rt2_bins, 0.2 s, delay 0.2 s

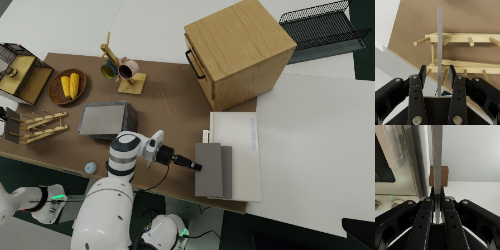R 314 -510 241, -16 -99 -3, 0 -3 100, 9. L 364 591 199, -14 24 -96, 48 -83 -27, 42. Camera 255 -583 921, 30 20 -93, 20 -97 -15

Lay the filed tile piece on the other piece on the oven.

0 128 127 126 128 128 127 255 128 129 125 128 128 128 132
